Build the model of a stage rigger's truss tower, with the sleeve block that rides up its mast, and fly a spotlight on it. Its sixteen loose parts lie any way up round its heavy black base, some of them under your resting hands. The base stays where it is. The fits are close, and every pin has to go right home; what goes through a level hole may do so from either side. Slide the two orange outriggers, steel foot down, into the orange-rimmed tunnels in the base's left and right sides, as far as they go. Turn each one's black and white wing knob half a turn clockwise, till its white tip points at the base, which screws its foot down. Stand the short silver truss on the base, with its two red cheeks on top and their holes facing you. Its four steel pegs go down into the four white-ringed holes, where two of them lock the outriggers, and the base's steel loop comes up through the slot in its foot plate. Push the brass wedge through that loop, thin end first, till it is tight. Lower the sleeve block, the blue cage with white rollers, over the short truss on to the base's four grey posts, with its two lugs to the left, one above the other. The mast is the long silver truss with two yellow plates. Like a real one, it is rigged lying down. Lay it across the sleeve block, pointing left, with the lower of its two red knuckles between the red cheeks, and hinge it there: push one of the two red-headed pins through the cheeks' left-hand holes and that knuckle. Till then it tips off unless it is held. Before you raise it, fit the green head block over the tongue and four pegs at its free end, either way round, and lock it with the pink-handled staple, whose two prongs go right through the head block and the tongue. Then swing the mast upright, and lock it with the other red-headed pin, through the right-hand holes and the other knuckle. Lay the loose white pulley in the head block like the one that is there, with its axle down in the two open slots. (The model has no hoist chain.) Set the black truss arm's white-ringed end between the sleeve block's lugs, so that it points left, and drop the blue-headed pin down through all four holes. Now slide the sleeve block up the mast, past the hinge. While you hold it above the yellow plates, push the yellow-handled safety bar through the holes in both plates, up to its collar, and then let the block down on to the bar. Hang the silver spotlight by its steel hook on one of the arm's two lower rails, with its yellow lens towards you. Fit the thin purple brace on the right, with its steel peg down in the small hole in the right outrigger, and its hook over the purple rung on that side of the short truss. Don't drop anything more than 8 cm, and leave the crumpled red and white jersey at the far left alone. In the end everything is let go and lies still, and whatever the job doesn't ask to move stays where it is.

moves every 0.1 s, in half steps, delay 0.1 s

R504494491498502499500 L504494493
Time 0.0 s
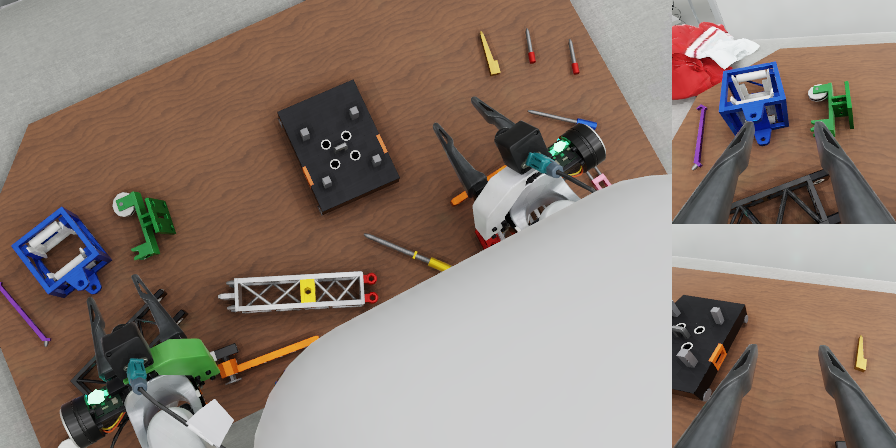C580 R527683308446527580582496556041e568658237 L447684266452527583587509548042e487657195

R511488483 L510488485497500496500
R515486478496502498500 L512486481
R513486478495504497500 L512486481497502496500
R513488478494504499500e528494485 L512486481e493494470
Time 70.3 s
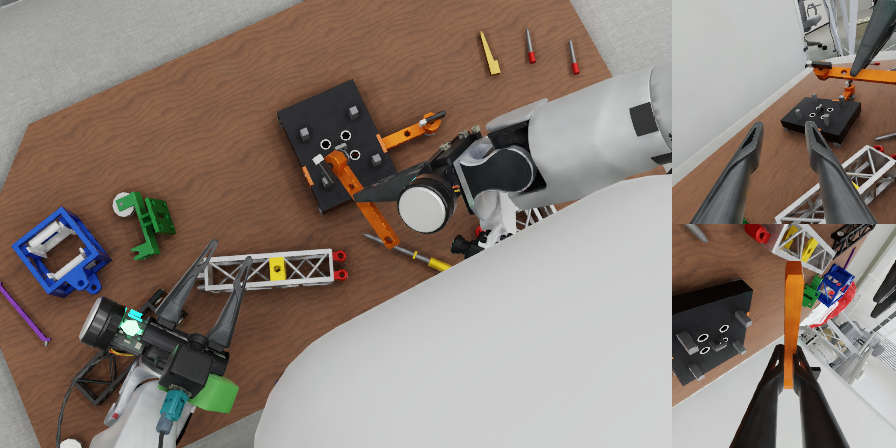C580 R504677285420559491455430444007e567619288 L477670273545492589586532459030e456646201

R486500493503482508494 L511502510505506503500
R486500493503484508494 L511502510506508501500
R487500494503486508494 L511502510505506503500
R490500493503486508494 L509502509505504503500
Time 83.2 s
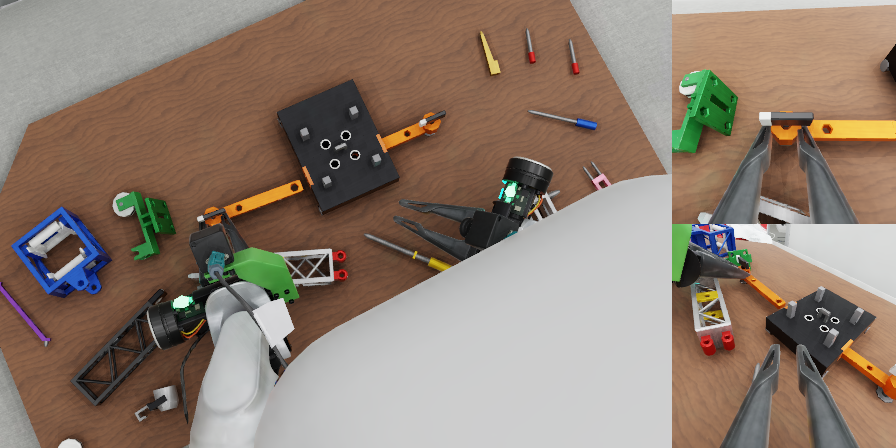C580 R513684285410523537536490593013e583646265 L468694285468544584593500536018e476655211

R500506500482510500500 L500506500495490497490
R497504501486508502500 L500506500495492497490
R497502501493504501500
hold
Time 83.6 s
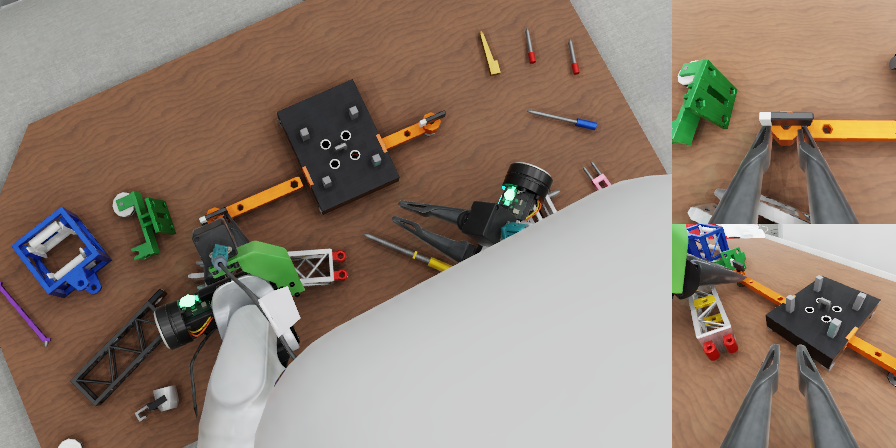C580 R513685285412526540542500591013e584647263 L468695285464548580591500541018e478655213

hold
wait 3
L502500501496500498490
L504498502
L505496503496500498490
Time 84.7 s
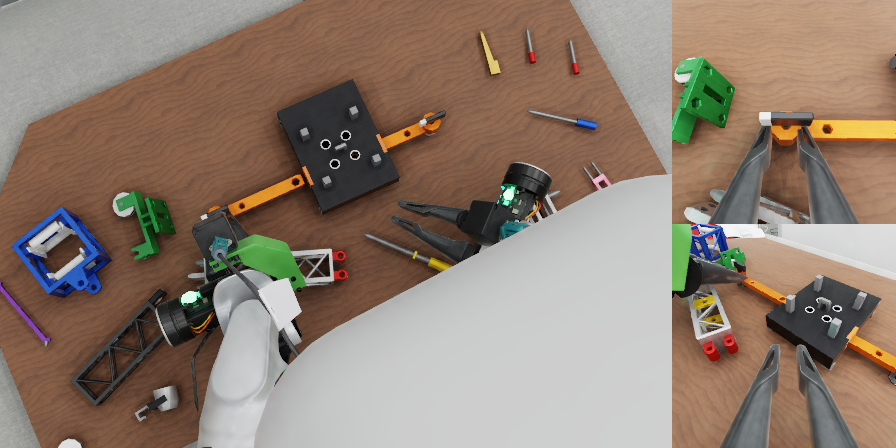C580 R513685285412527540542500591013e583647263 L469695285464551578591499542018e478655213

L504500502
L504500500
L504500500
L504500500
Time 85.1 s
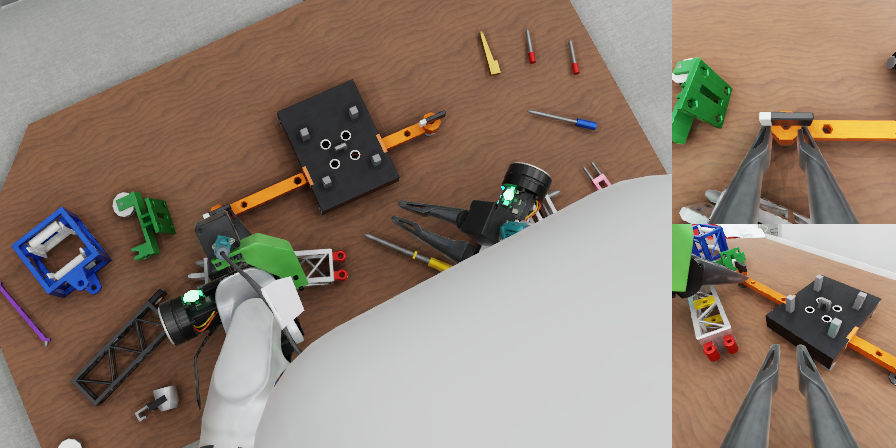C580 R513685285412527540542500591013e583647263 L469695286464551578591500542018e478655214

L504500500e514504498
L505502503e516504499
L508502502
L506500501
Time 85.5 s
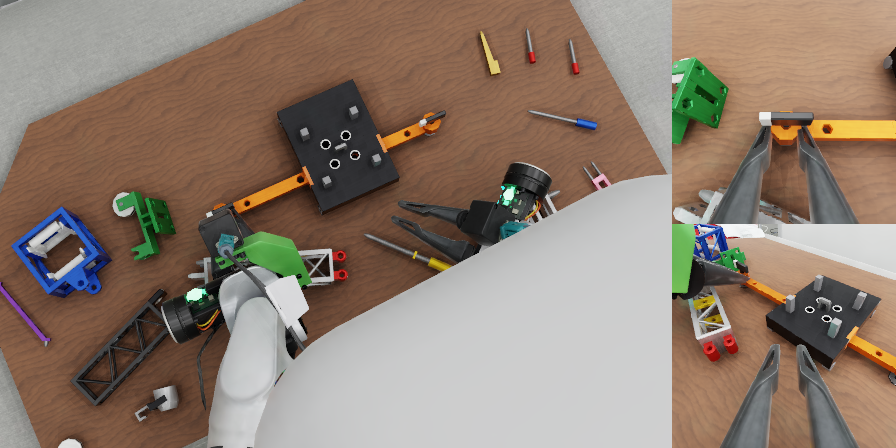C580 R513685285412527540542500591013e583647263 L470695286464551578591500542018e480656214

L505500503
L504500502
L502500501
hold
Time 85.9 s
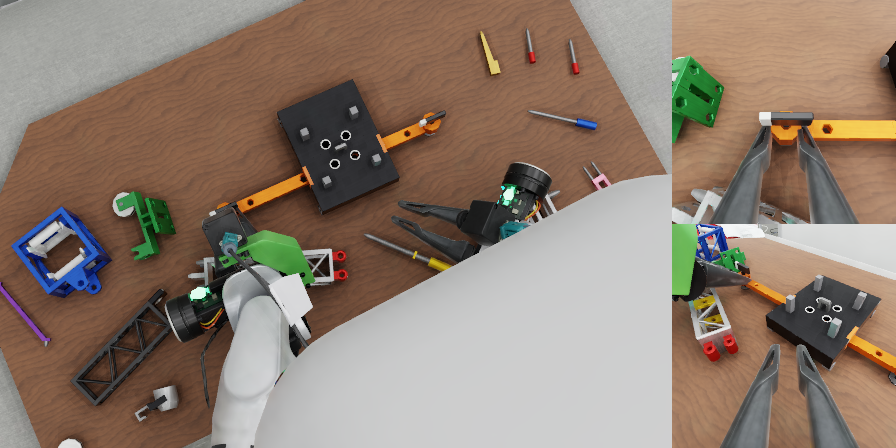C580 R513685285412527540542500591013e583647263 L471695286464551578591500542018e481656214

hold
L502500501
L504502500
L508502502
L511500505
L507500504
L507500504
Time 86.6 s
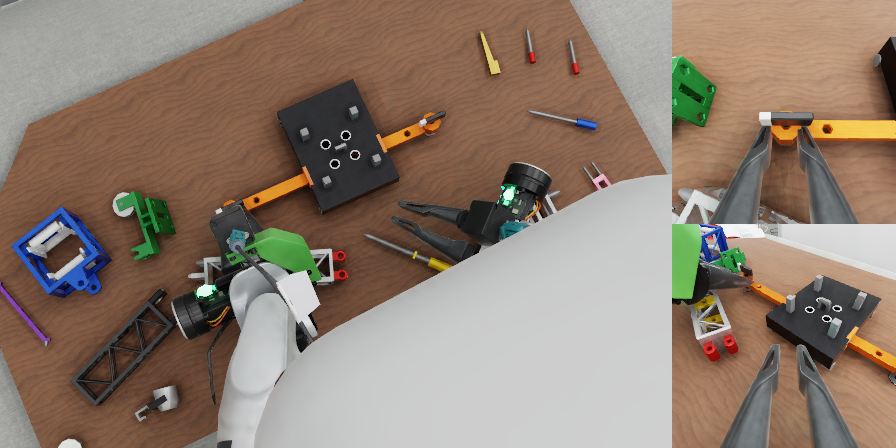C580 R513685285412527540542500591013e583647263 L472695287465551578591500541018e482656215

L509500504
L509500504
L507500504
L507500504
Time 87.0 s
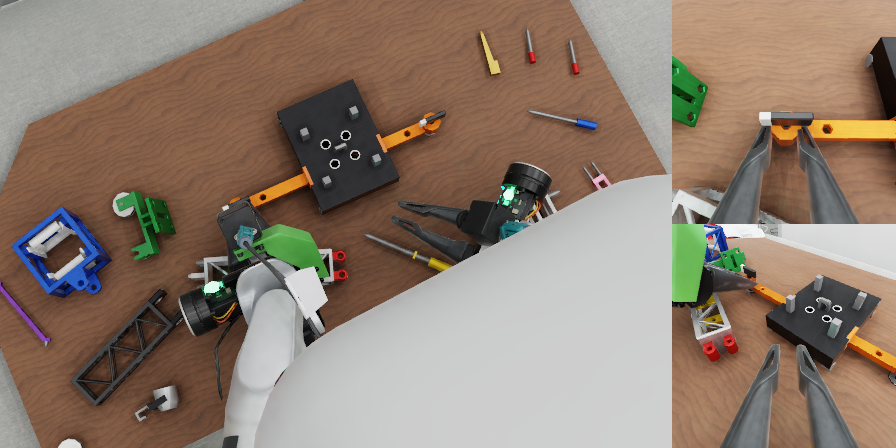C580 R513685285412527540542500591013e583647263 L474695288465551578591500541018e483655216

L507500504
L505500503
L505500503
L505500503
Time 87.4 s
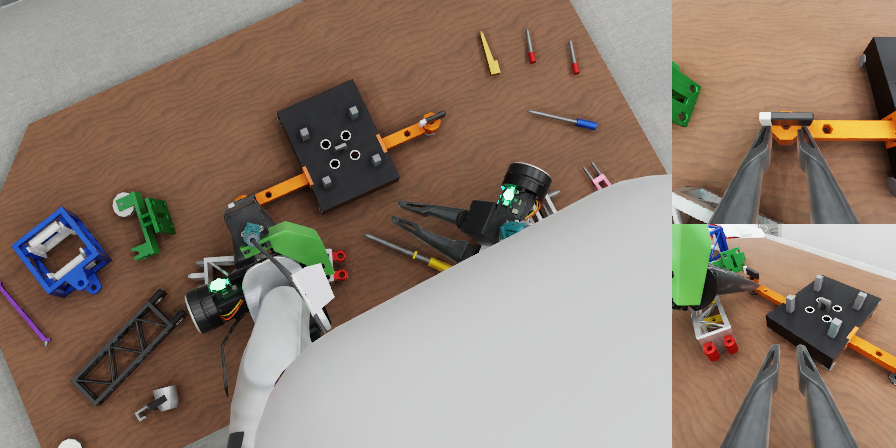C580 R513685285412527540542500591013e583647263 L475695288465551578591500541018e483655216

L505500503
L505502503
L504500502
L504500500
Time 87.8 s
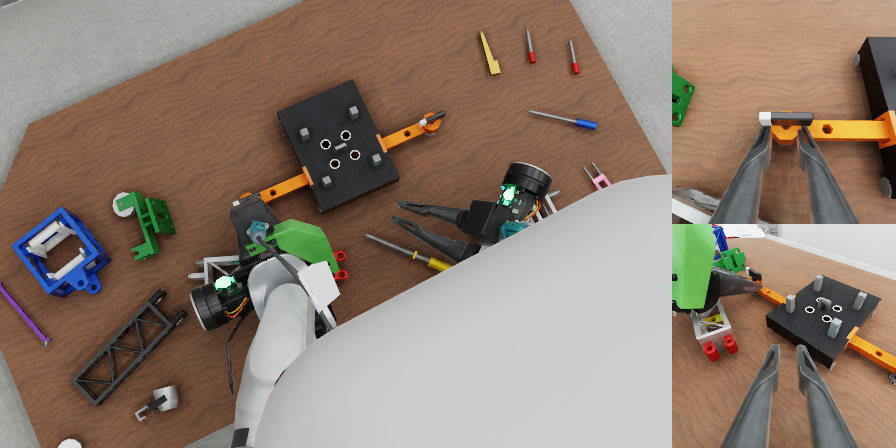C580 R513685285412527540542500591013e583647263 L476695289464551578591500541018e484655217

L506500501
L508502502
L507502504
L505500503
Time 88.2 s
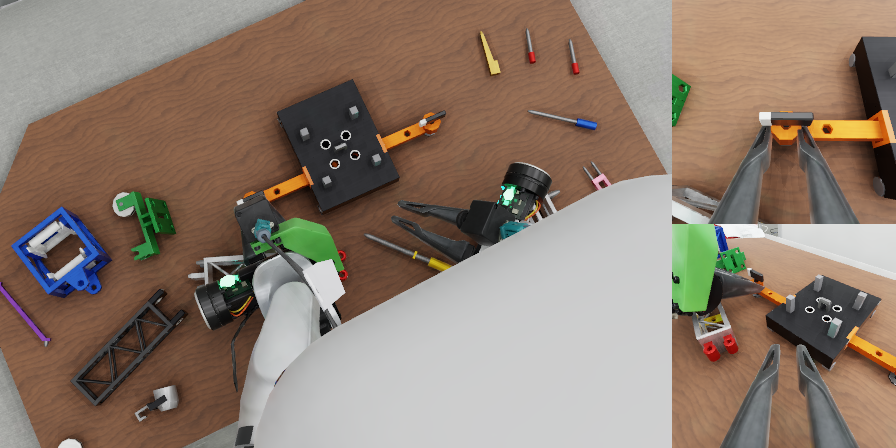C580 R513685285412527540542500591013e584647263 L477695289464551578591500542018e485655217

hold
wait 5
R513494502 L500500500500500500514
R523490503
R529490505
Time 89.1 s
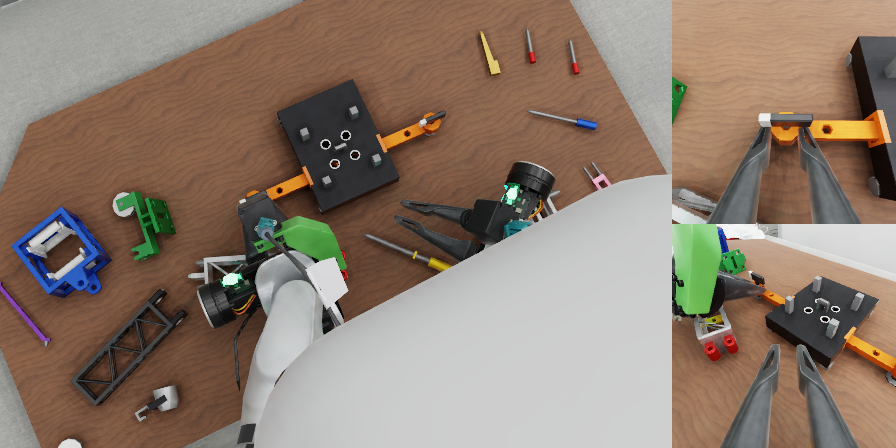C580 R515684285412527540542500591013e585646263 L478695289464551578591500541024e485655218

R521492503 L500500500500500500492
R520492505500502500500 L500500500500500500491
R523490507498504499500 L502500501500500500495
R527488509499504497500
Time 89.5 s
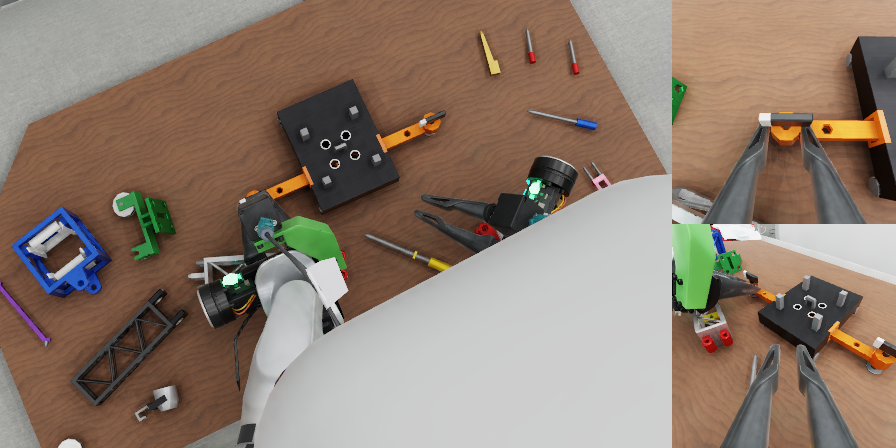C580 R519682286413527541543501590013e589643263 L478695289464551578591500541022e485655218

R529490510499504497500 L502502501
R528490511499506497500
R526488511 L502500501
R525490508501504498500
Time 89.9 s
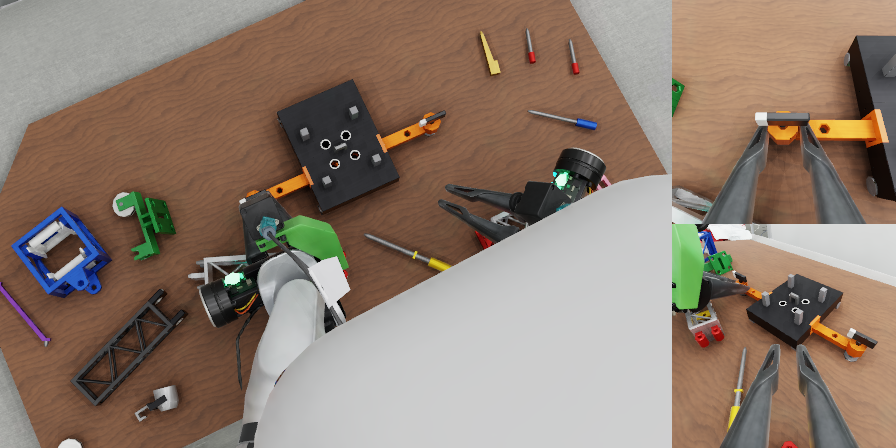C580 R524680288414528543545501589013e593640264 L478695290464551578591500541022e485655218

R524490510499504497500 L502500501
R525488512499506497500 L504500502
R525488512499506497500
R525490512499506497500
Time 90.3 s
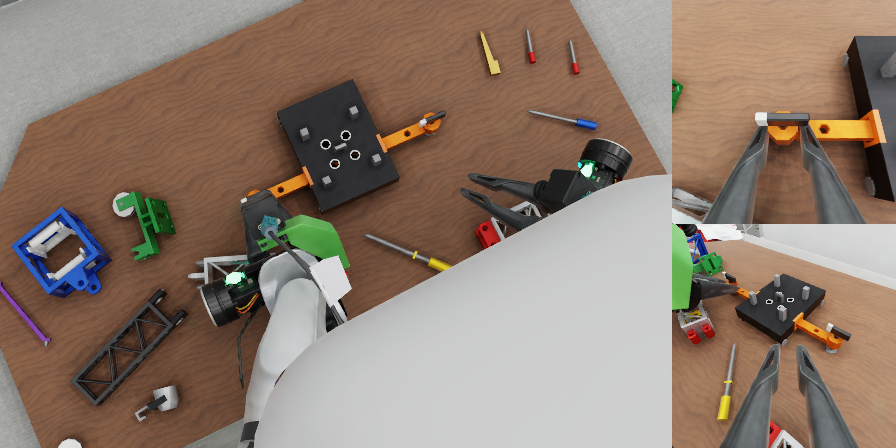C580 R529677290416530546548501588013e596636264 L479695290464551578591500542022e486655218

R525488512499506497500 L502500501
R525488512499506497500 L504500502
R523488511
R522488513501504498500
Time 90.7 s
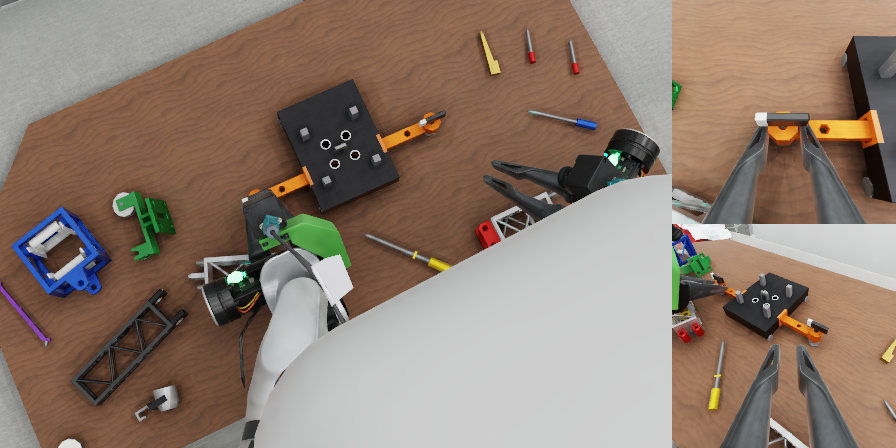C580 R534675293419532549552501586013e599632264 L479695290464551578591500542022e486655218

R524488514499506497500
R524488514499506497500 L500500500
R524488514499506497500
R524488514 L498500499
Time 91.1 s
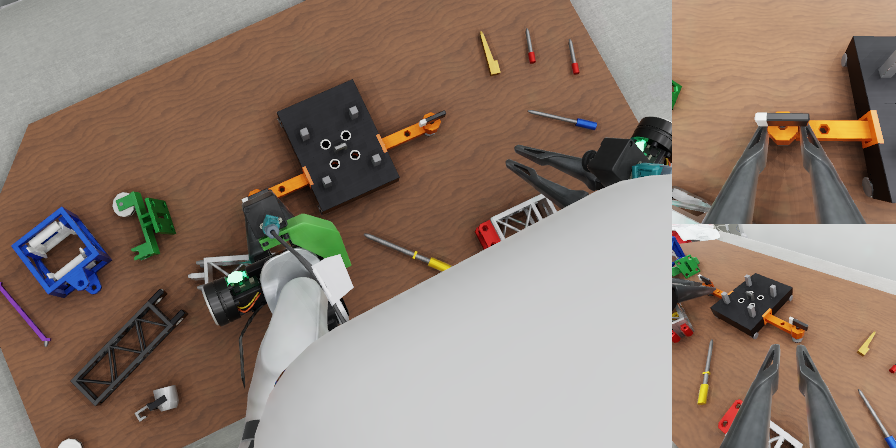C580 R539672296421534552555501583013e601628265 L479695290464551578591500542022e486655219

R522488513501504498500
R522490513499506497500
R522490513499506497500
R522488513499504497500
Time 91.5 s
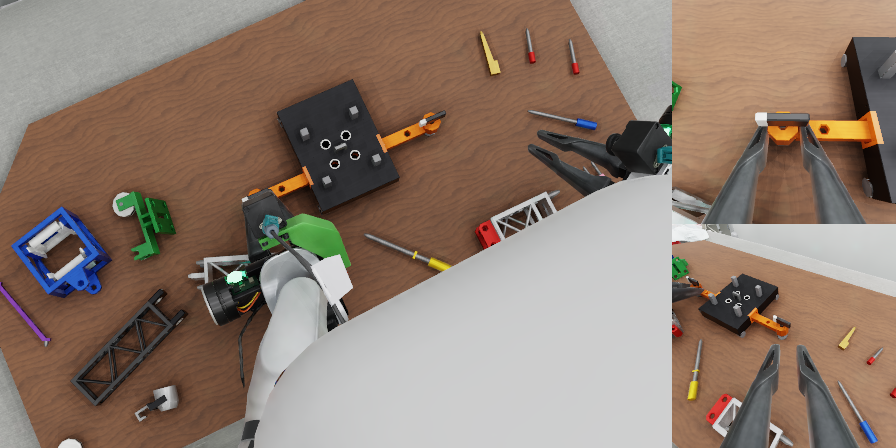C580 R543670298424535554558501581013e603624265 L479695290464551578591500541022e486655218

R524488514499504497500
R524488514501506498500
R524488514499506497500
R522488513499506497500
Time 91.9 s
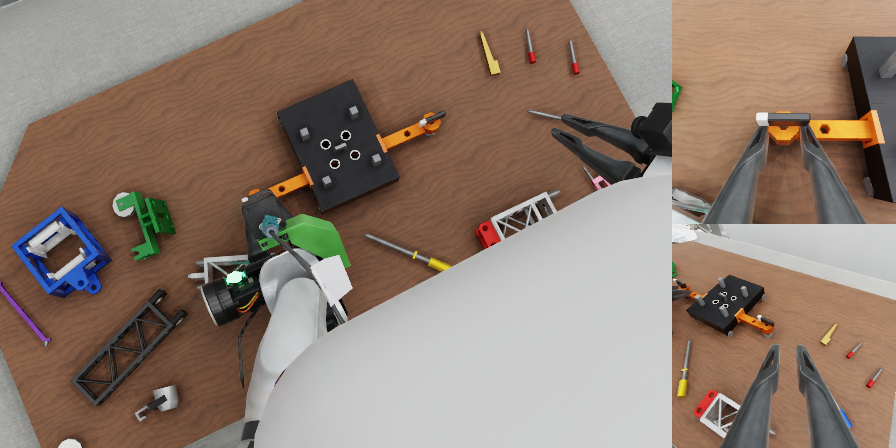C580 R548668301426537557561501579013e604619266 L479695290464551578591500541022e486655218

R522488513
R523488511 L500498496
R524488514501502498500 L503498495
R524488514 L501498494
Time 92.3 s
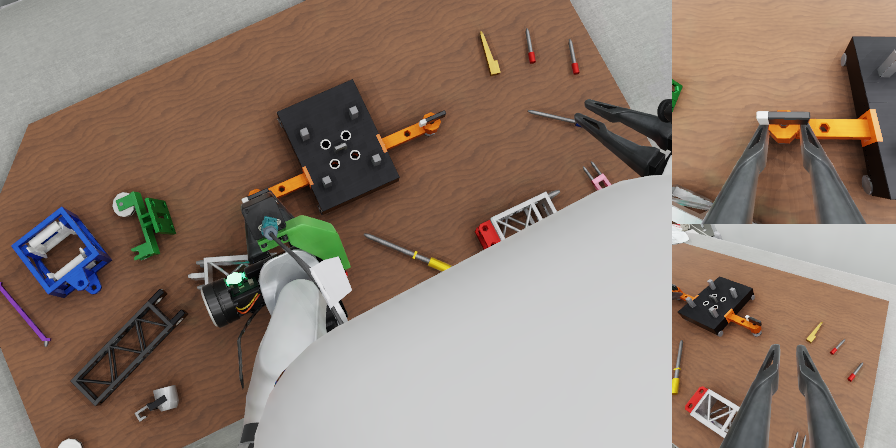C580 R552665304428537558563501578013e605615266 L479695289465551578591499541022e485655218

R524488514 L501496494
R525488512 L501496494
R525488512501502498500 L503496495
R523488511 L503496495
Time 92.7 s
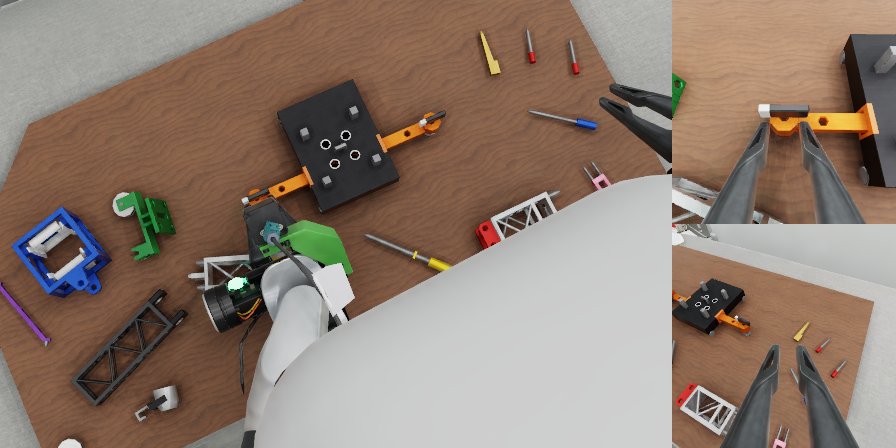C580 R557663306428538559564501577013e605611266 L479694288465551578591499541022e485656216

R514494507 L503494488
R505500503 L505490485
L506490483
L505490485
